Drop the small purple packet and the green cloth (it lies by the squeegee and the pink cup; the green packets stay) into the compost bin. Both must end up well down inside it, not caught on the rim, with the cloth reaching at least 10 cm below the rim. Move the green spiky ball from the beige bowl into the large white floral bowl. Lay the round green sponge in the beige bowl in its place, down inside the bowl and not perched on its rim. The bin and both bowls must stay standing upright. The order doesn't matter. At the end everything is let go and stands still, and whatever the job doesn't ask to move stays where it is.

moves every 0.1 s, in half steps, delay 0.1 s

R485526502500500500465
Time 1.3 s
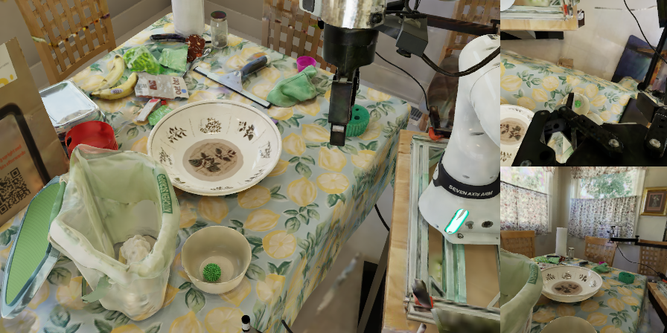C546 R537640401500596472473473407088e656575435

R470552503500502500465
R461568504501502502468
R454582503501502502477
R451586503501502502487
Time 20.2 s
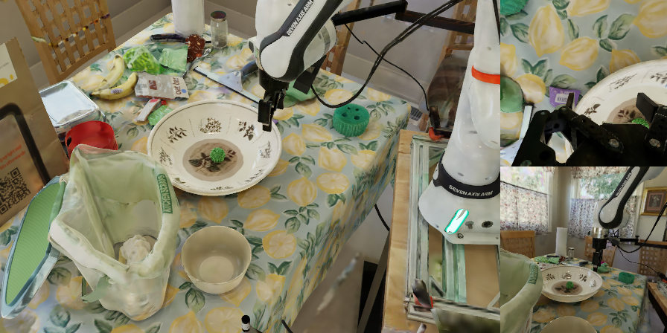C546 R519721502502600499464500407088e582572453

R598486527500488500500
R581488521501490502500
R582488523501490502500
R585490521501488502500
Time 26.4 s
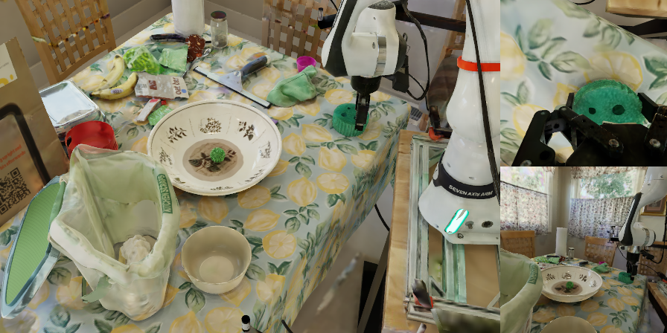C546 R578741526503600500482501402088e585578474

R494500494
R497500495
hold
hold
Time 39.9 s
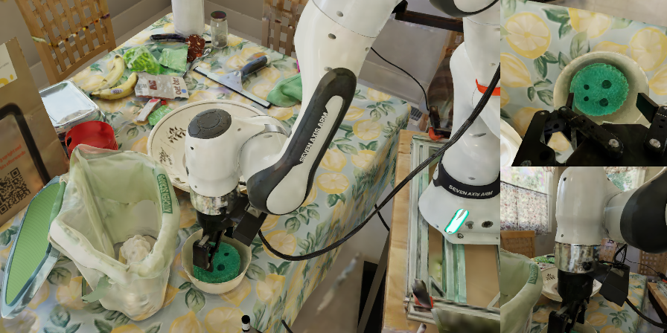C546 R488725407501600499457499410088e568579430

R555450588499526494500
R555462593499530494500
R554468591497532495500
R544474565497524495500
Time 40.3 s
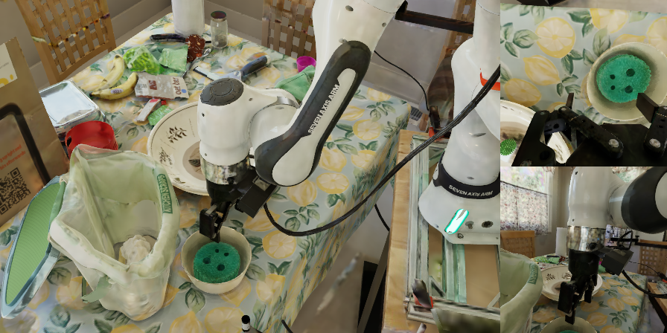C546 R493720420501600500446500416088e576574433

R540476562496526498477
R537478566496530498477
R539480577496534498480
R538480587496536498489
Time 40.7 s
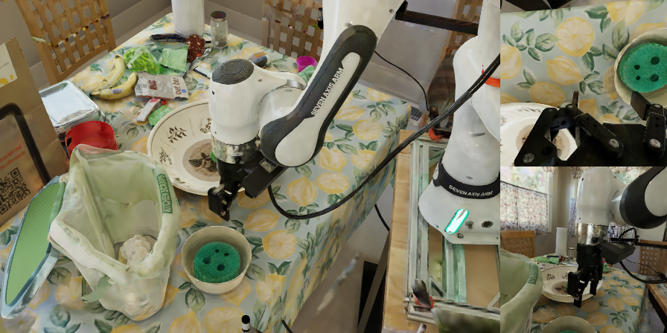C546 R497718431502600500435501424071e580571437

R535482590497538499500
R532482581496536500500
R529482580496538500500
R528484581497540502500
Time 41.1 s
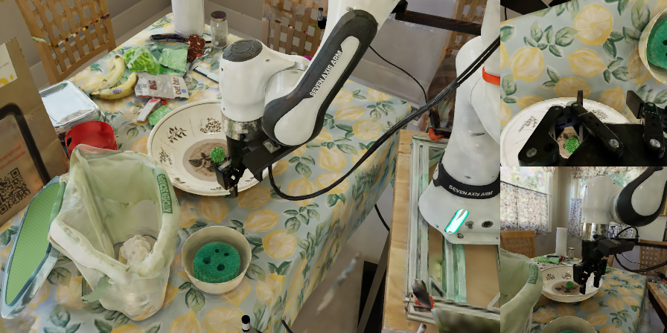C546 R502717445503600500422502437065e583570440

R523484572497538502500
R522486575497538502500
R521486578497540502500
R519486570497536502500
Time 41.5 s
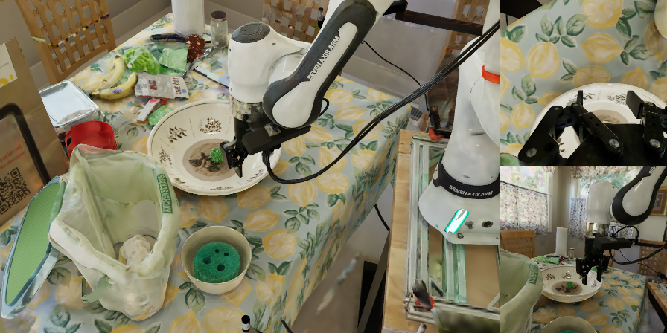C546 R505717458502600499412502453065e585569443

R517488575495538503500
R517488578496540505500
R514488570498536504500
R516488576497536502500
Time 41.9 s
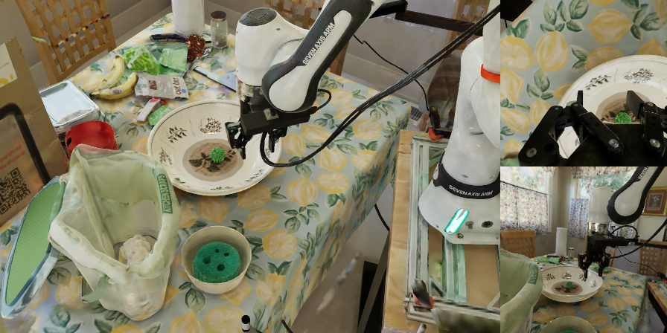C546 R508716470502600499405501470065e586569445

R515490579497538502500
R510490575497536502500
R507490581497536502500
R503492586497538502500
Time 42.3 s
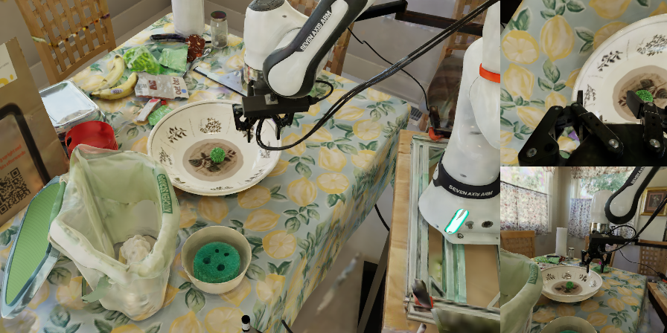C546 R512716482501600499401501488065e587569448

R499494583497536502500
R500500590496536500500
R499504592496536500500
R500508597495536498500
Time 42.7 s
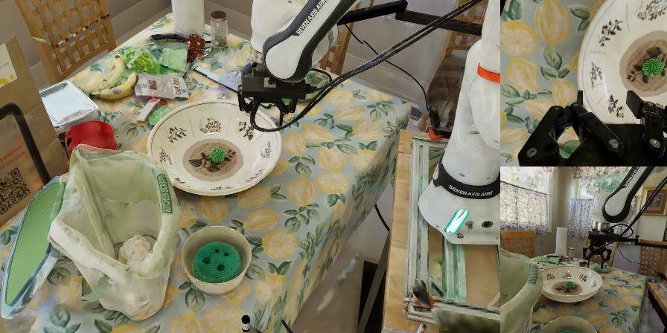C546 R514715494499600499400499505065e587570451

R499510599495536498500
R496514599494534497500
R497514592494530497500
R493514573494524497500
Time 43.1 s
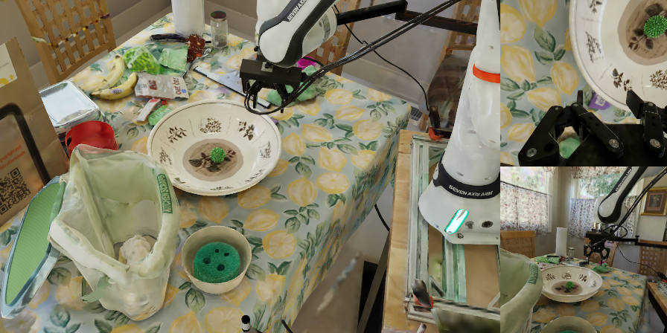C546 R515716509497600499403497523065e583571454

R492518560494520497500
R492520546494516497500
R491520537494514497500
R493518532492512498500
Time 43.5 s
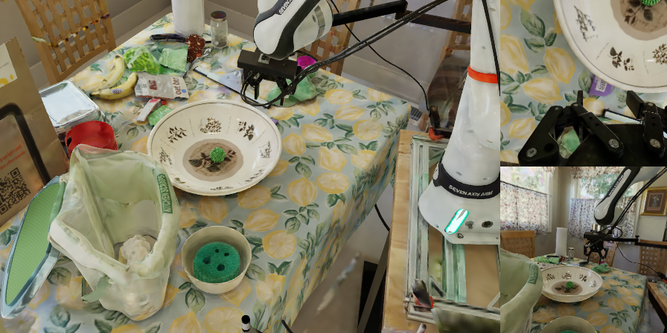C546 R516718518498600500405498532065e579574457

R492516527492510498500
R493514525492508498500
R491512521492506498500
R492510518492506498500
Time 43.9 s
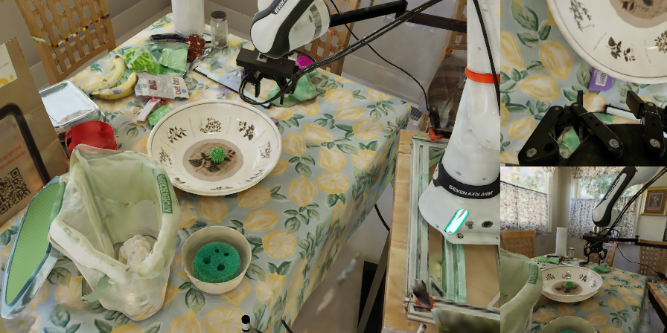C546 R516720522498600500407498537065e577576459

R492510518493506499500
R492510514493504499500
R492508509493504499500
R490506506493502499500
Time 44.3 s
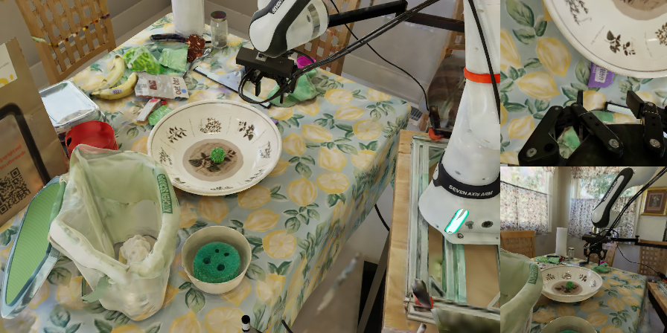C546 R517721524498600500408498539065e575577460

R490504503493500499500
R489502501493500499500
R489502501493500499500
R489502501493500499500
